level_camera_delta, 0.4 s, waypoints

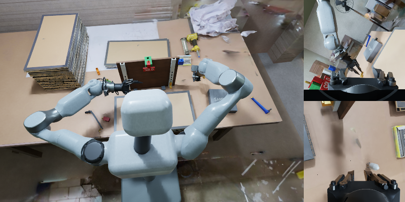R 326 1134 810, 0 94 35, 12 -35 93, 27. L -83 953 616, 97 20 13, -11 87 -49, 65. Camera 1215, -1 88 47, 100 1 0

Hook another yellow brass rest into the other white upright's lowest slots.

R564514526488458470501 L500500500500500500501
